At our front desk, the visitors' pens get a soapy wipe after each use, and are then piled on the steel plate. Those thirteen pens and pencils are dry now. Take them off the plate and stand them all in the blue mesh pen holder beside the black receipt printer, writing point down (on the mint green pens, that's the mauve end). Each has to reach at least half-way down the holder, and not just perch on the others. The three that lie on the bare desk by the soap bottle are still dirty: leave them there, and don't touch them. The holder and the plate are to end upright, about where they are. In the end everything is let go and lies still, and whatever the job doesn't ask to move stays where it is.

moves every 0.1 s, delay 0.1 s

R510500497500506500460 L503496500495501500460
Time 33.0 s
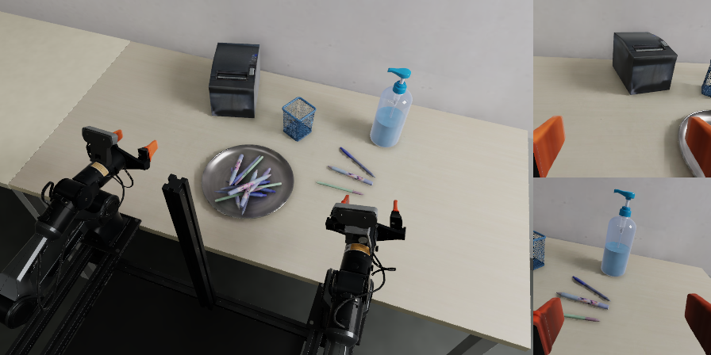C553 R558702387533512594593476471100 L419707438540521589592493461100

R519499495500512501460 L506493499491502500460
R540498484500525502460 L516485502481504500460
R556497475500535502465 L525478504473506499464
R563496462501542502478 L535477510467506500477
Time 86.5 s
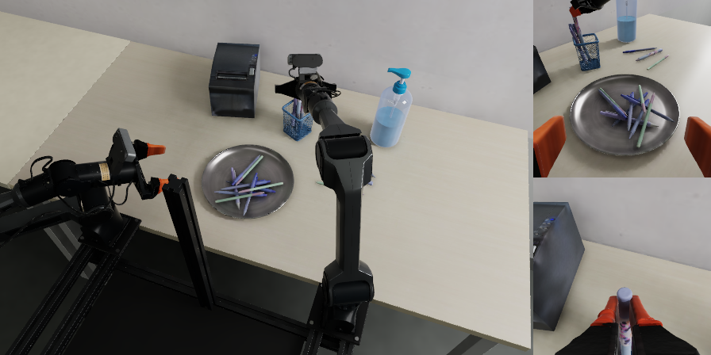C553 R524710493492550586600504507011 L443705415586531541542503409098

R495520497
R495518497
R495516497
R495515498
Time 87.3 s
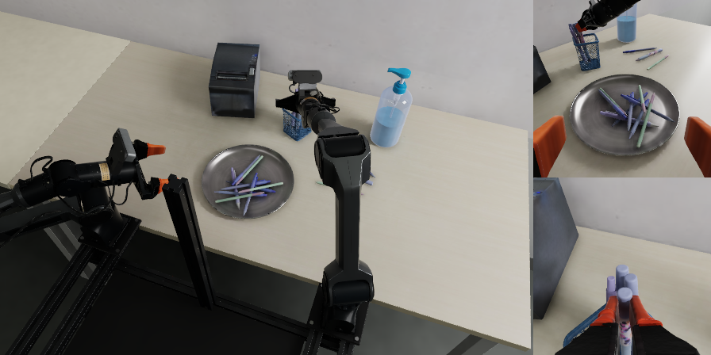C553 R525721491493549587600504506011 L443705415586531541542503409098

R495499500
R495499500
R495500500
R496499500
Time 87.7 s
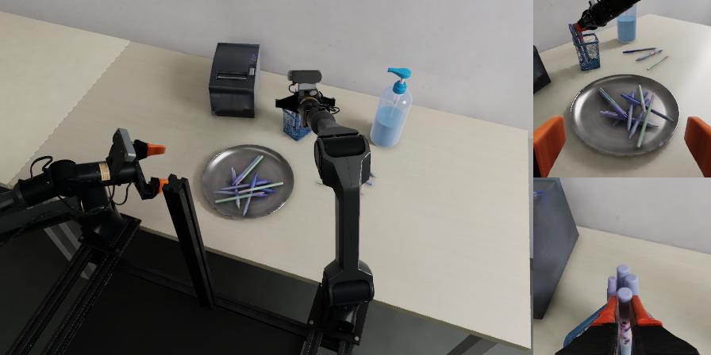C553 R525721491493549587600503507011 L443705415586531541542503409098

R498499500
hold
hold
hold
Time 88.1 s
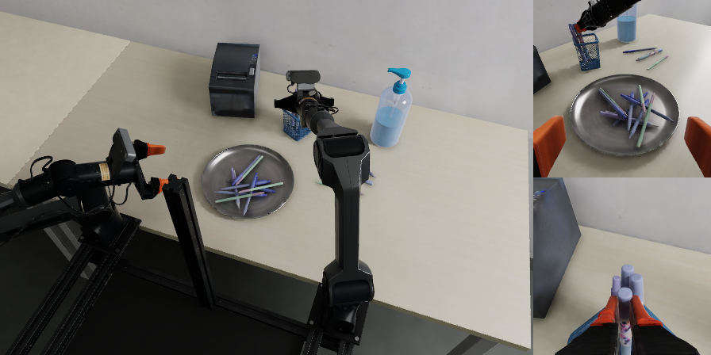C553 R524721491492549587600503507011 L443705415586531541542503409098

R500499500500500500514
R500499500500500500509
hold
hold
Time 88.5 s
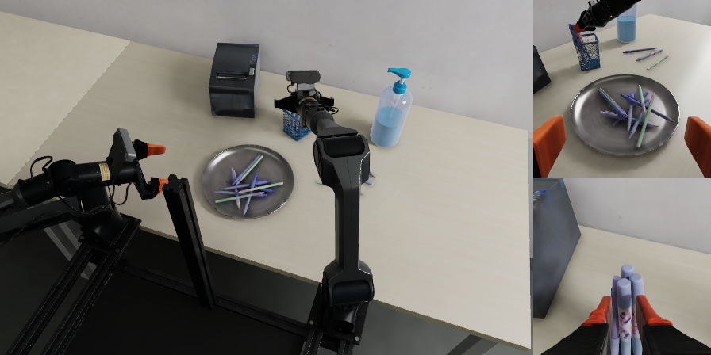C553 R524721491492549587600503507021 L443705415586531541542503409098

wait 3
R500496497
R500493494
R501484487
R501477479499500501500
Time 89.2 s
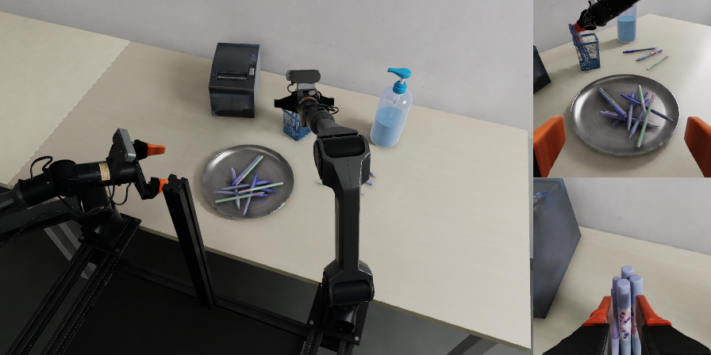C553 R524719491492549587600503507020 L443705415586531541542503409098

R498471477494502505500
R494468479490505509500
R488476476482509516510
R484482474476513521510
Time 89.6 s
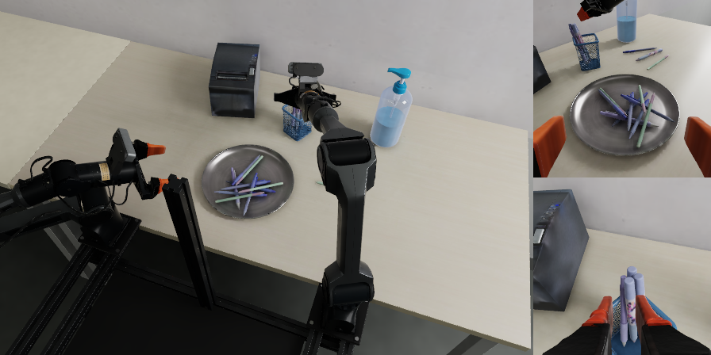C553 R523710484491554584599510504022 L443705415586531541542503409098

R480499467472515523505
R477513460469518525500
R477527454467521524500
R477534450466522522500
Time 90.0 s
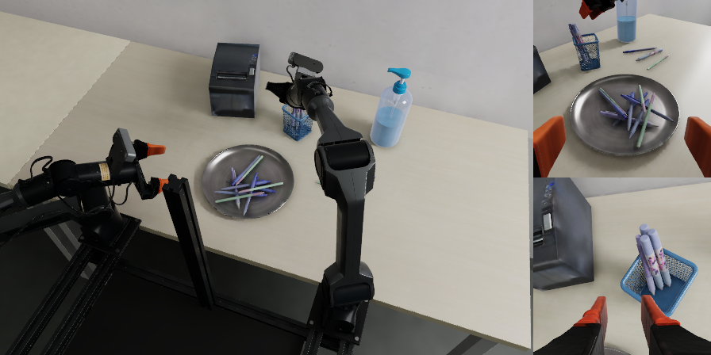C553 R516710474489574566593531481029 L443705415586531541542503409098

R478537447466524519500
R479539445465525517500
R481542441464526514500
R483545436463527511500
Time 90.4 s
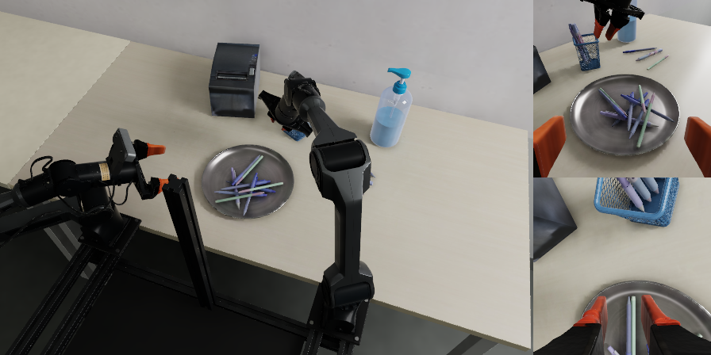C553 R508719458485590540575537446029 L443705415586531541542503409098

R485541434463527507500
R486535434463527505500
R490524446470522502500
R494516457476517500500
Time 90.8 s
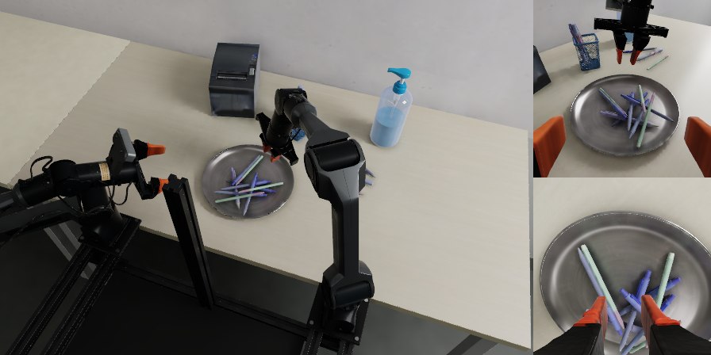C553 R502729439483598509553517417029 L443705415586531541542503409098

R498510473485510499500
R501507483491505499500
R502506488494502499500
R502506490495501499500
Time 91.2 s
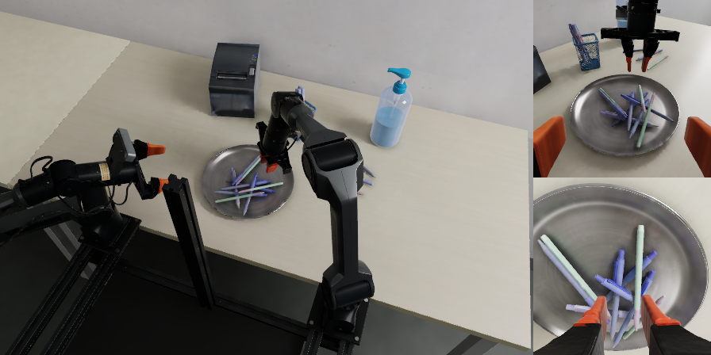C553 R501731433483599499544507410029 L443705415586531541542503409098

R502506491495501499500
R502506491495501499500
R502505493496501499500
R502503495497501499500
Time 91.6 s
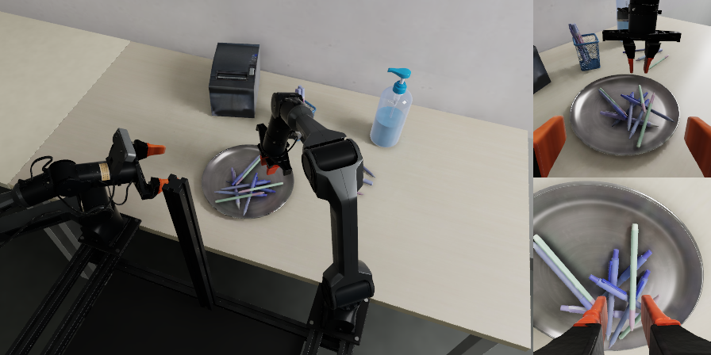C553 R501732432484599497543504410029 L443705415586531541542503409098

R501502498
hold
hold
hold
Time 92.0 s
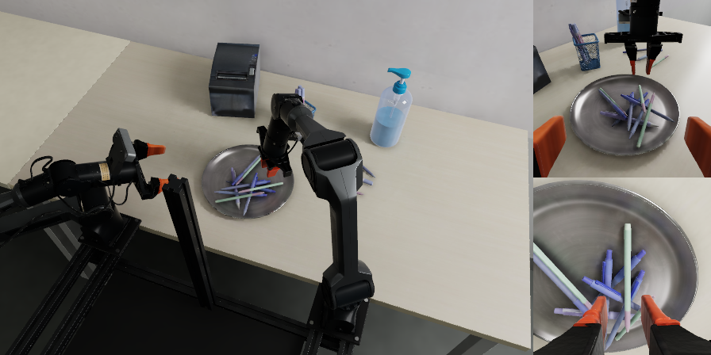C553 R501733431484599495543502410029 L443705415586531541542503409098

hold
R508511504498500498488
R517523507495500497488
R514520507496499497494
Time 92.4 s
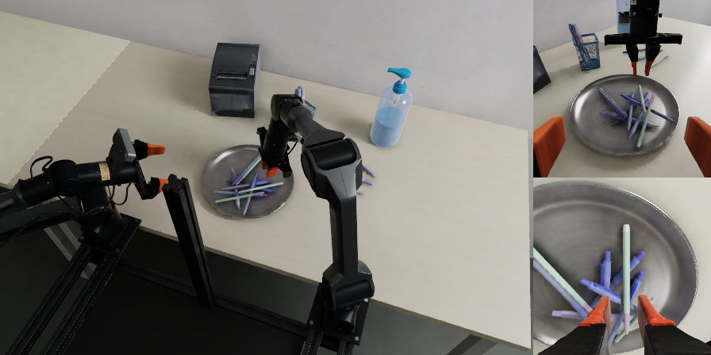C553 R501735430485599493542500409021 L443705415586531541542503409098

R515522508497500498500
R515524509499499498500
R512526508
R508526508501499499500
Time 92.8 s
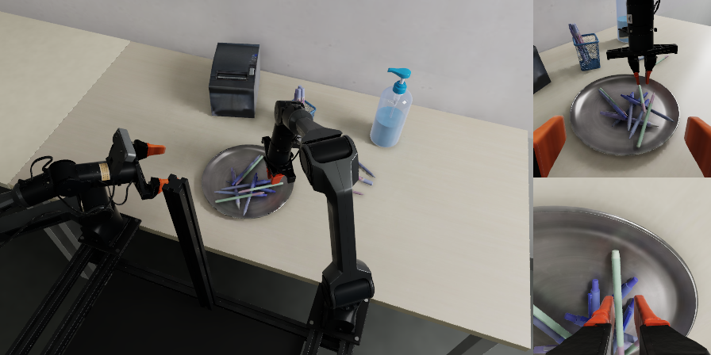C553 R505743430487598485542492410018 L443705415586531541542503409098

R505522506
R504519504
R504512504
R503506504
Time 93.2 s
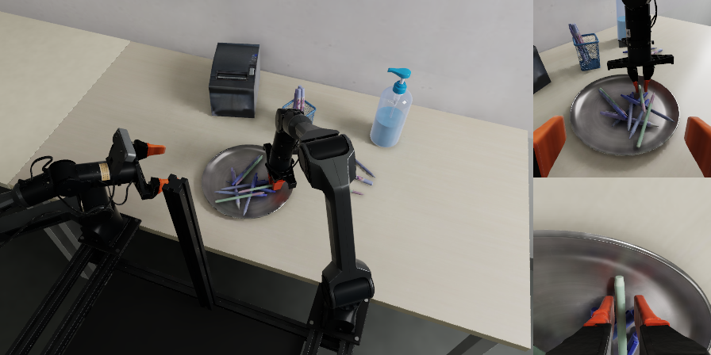C553 R506751431488598485542492410018 L443705415586531541542503409098

R503502505
R503500504
R503500504502500500482
R503500504502500500482
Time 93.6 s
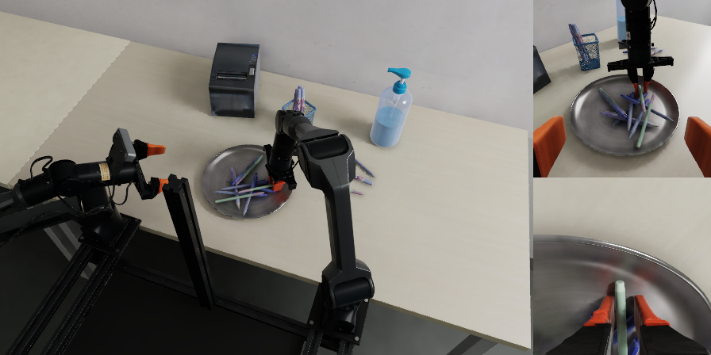C553 R506751431488598485542492410012 L443705415586531541542503409098

R502500503502500500495
R502500502501500500495
R502500502501500500495
R502491502
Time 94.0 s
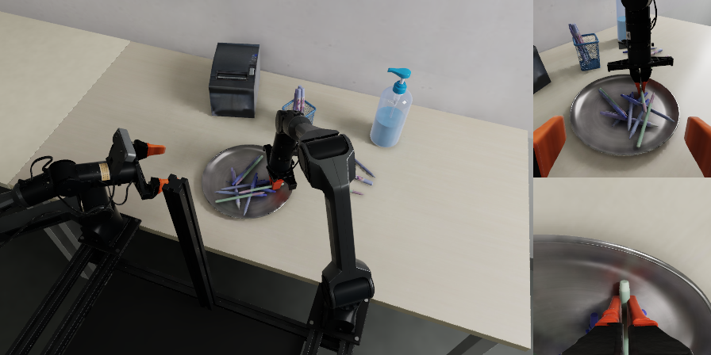C553 R506751431488598486542492410006 L443705415586531541542503409098

R501482502502499501495
R501472502503499501495
R500464502504499501495
R501457502505500502495
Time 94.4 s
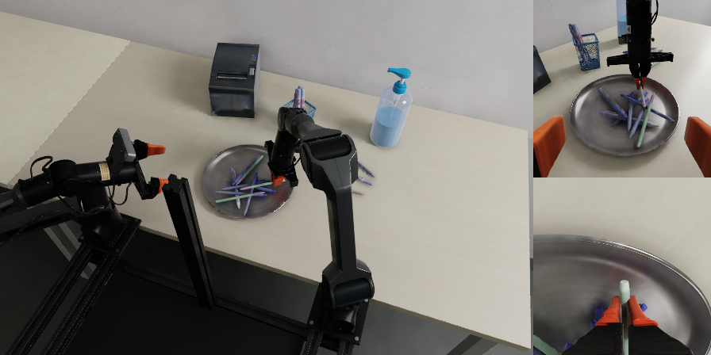C553 R507747432487598489542495410006 L443705415586531541542503409098

R503453503507500502495
R502465502505500501495
R500479501
R499490500
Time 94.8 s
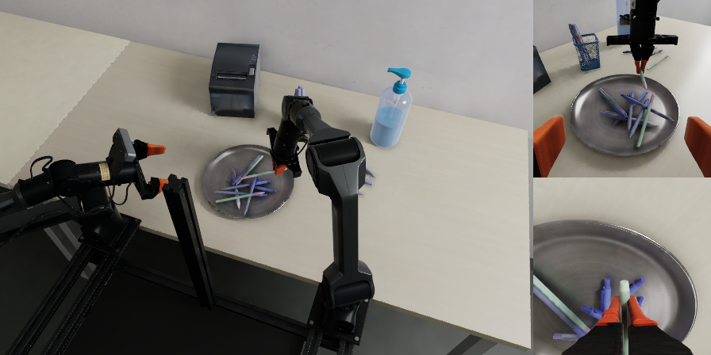C553 R508737433485599495542502409006 L443705415586531541542503409098

R499493500
R499493500
R499493500
R499494500
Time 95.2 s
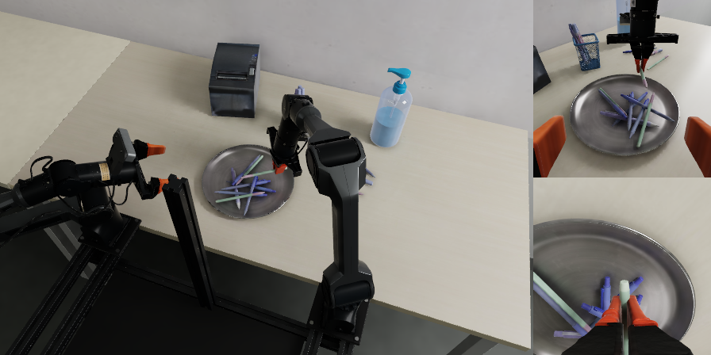C553 R508736433485599495542501409006 L443705415586531541542503409098

R499496500
R499497500
hold
hold
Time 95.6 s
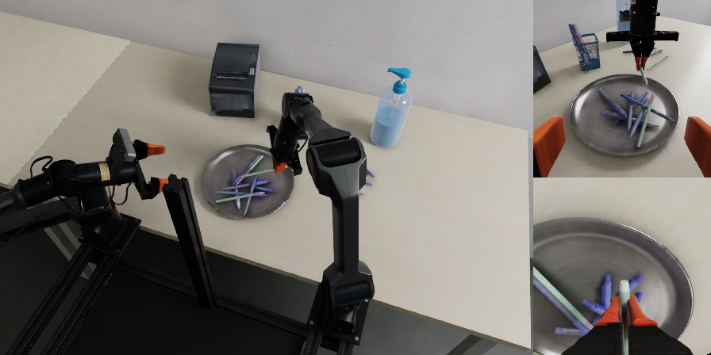C553 R508735433485599495543502410006 L443705415586531541542503409098

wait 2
R500497509505498500495
R500493517509495501495
R503484537520488500495
R505475554528483499495
R509466565534480497495
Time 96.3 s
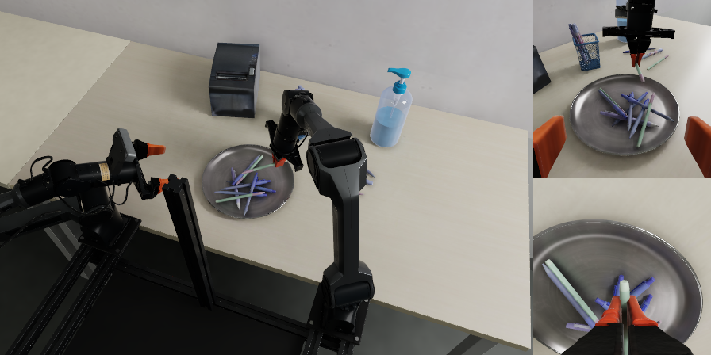C553 R508732439485599504549511414006 L443705415586531541542503409098

R512461569536479495495
R514456567537479492495
R514453565538480489495
R516449562538481486495
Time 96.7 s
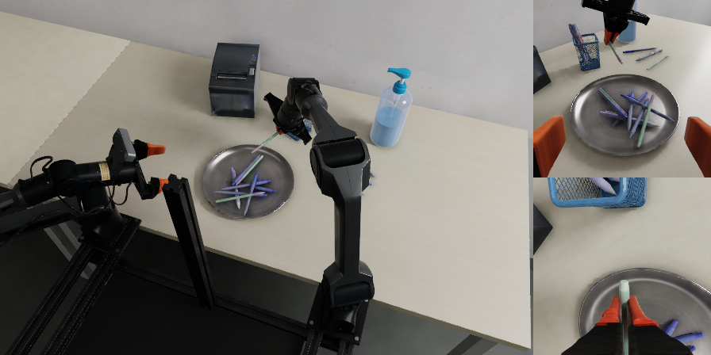C553 R511720460484591537568537437006 L443705415586531541542503409098

R517446561538482484495
R519444557538483482495
R520443554539485480495
R520447548539487477495
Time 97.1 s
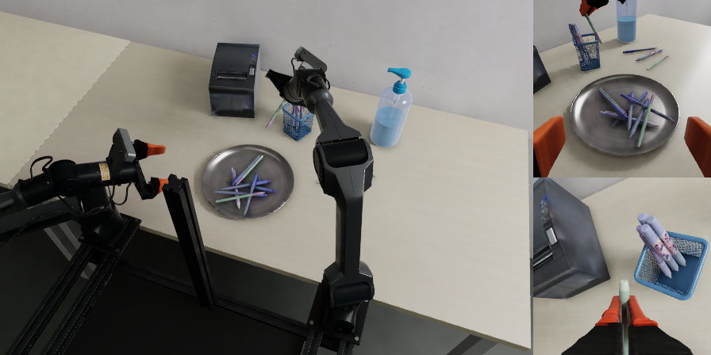C553 R515704479486572568584544470006 L443705415586531541542503409098

R520449544539488475495
R520457537538490474495
R520468531536492473495
R518488521532495474495
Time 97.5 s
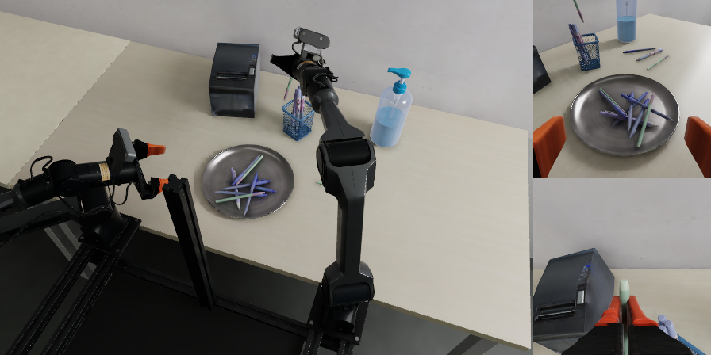C553 R520688493489540591596528499006 L443705415586531541542503409098

R516502513528497475495
R512510506521498481495
R510512502515499487495
R507507500509500493495
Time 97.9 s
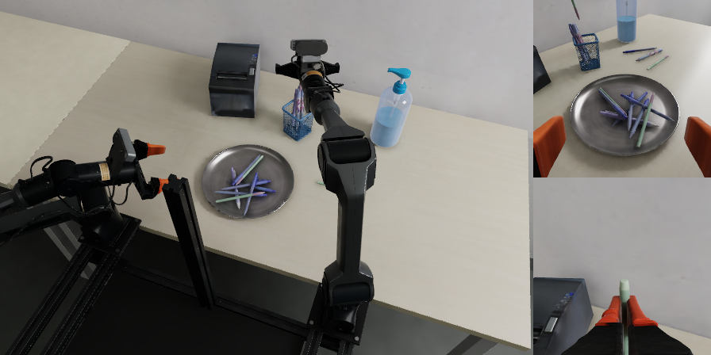C553 R524687497491516598600503509006 L443705415586531541542503409098

R505504501505500496495
R504502501503501498495
R504503501
R504504501
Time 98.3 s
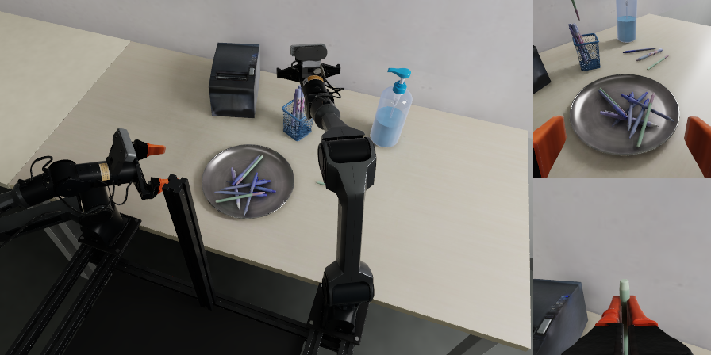C553 R525688496491511599600499509006 L443705415586531541542503409098

R504504501
R504505501
R504504501
R503502500
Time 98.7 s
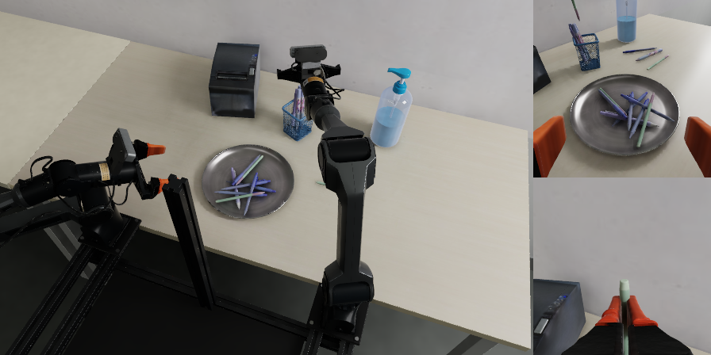C553 R525688497491510599600498509006 L443705415586531541542503409098

hold
hold
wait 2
R500512498500500499509
R501525497
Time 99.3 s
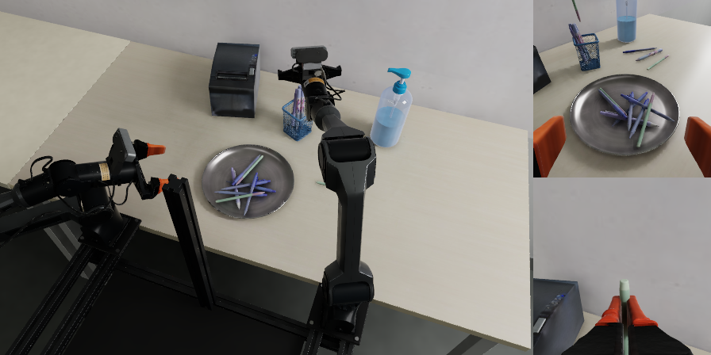C553 R526689497492510599600498508006 L443705415586531541542503409098

R501535495
R501539495
R501537495
R501533496
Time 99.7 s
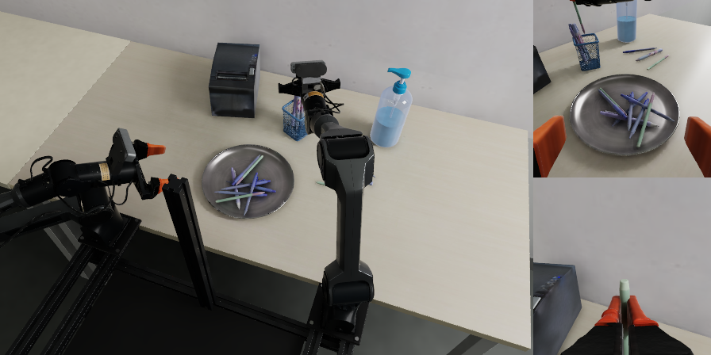C553 R526700495492511599600497508006 L443705415586531541542503409098

R501529496
R501526496
R500524496
R500522496
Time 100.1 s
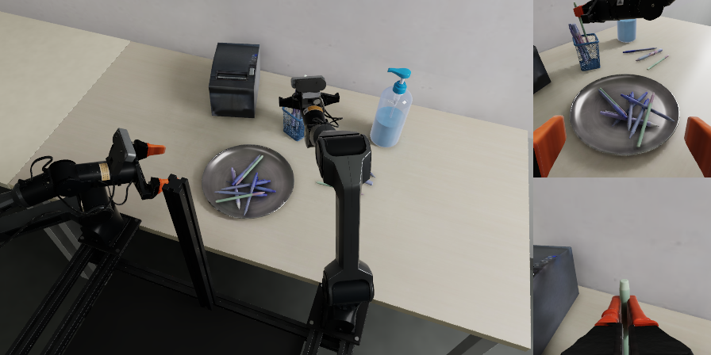C553 R527710493492511599600497508006 L443705415586531541542503409098

R500521497
R499519497
R499517498
R499516497
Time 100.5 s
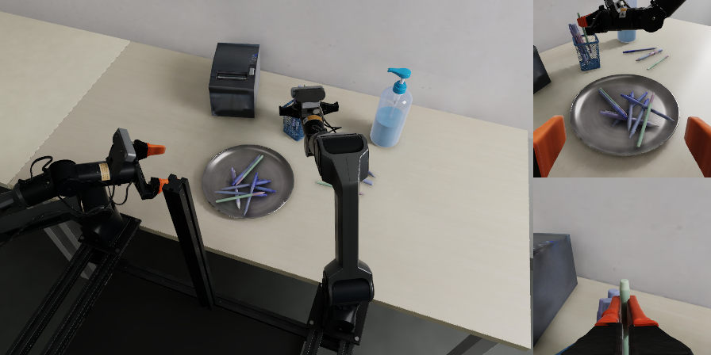C553 R527717492492510599600497508006 L443705415586531541542503409098

R499511498
R499506499
R499502500
hold
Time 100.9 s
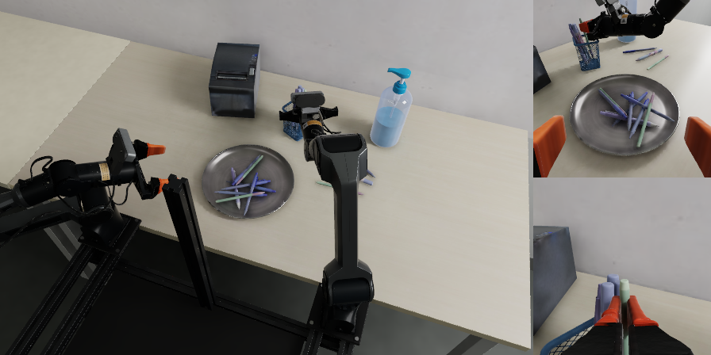C553 R527720491493510599600497508006 L443705415586531541542503409098

hold
R499501500499499501514
R499501500499499501509
hold
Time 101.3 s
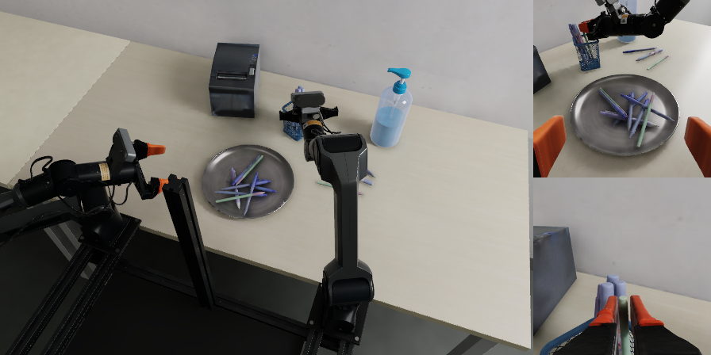C553 R528720491492510599600497508014 L443705415586531541542503409098

hold
hold
hold
hold
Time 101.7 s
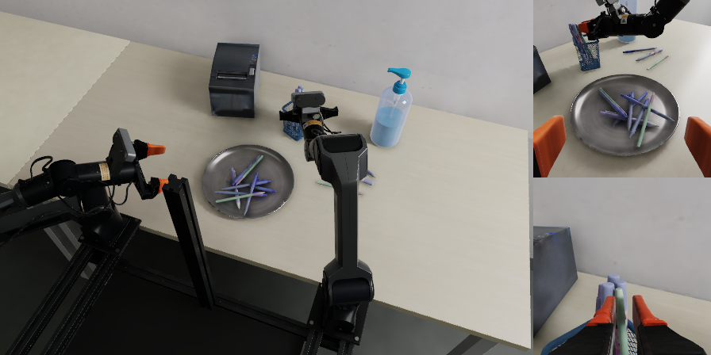C553 R527720491492510599600498508016 L443705415586531541542503409098

R500498496
R501496492
R499488484499499499500
R496479478499499498500
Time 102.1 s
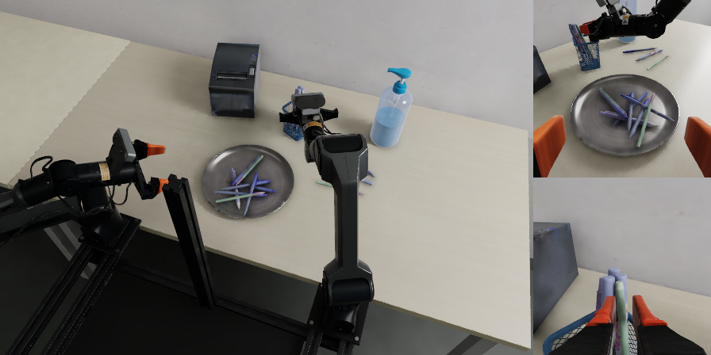C553 R527721489492512599600498509016 L443705415586531541542503409098

R483472482495496494500
R469470488491492490500
R451477488485487484515
R439484486482484479515
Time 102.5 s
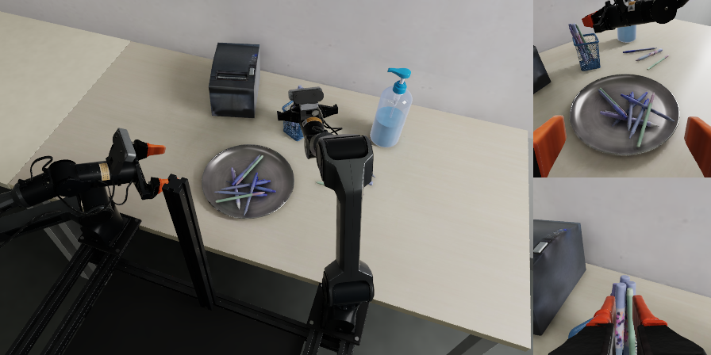C553 R525715485490518598599495511016 L443705415586531541542503409098

R433495476480480475507
R432504467479478472500
R438515458478476471500
R442520452479475470500
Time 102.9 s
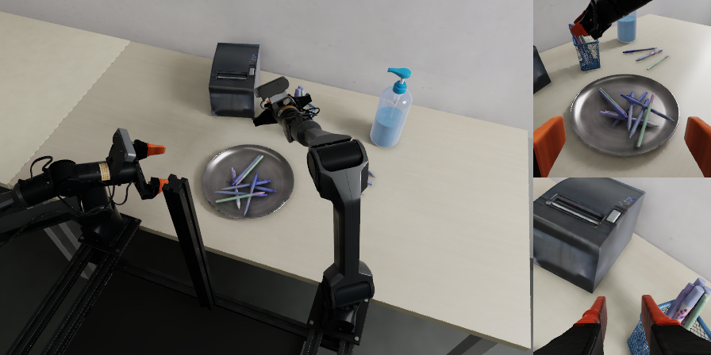C553 R503714476477548585588474539030 L443705415586531541542503409098

R449524445479474470500
R455525441480474471500
R463524437481472470500
R468523435481471470500
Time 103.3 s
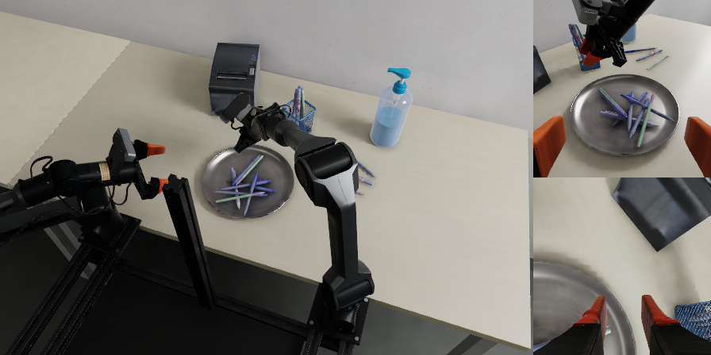C553 R487724458476576561562463570030 L443705415586531541542503409098

R475519433482470470500
R480517431482470471500
R488511432482470471500
R494506433482471472500
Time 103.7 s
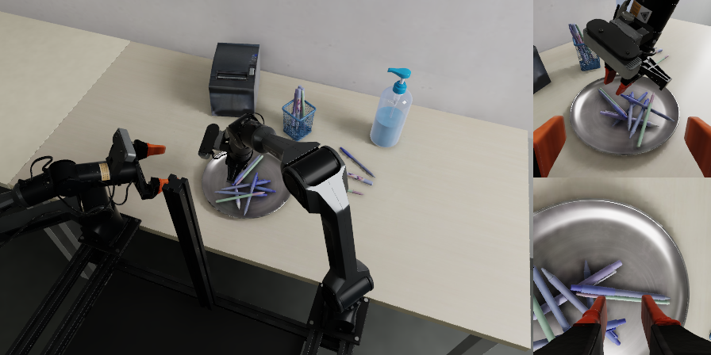C553 R480731435488593535522468592030 L443705415586531541542503409098

R498499447486477477500
R501496460490482483500
R500495478494489491500
R500496490497494496500
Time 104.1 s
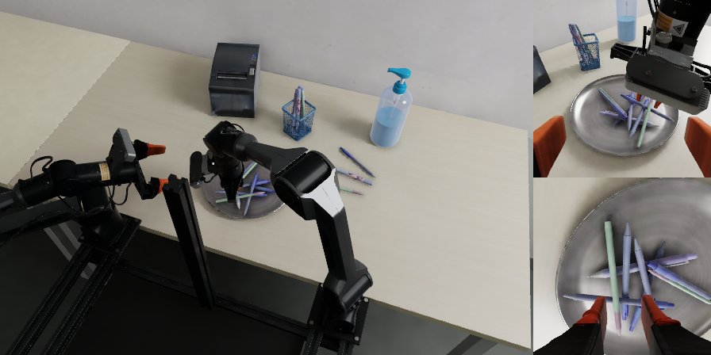C553 R479732418505598519493481598030 L443705415586531541542503409098

R498495496500497499500
R496496498
R496496498
R496496498
R497496499
R498497499
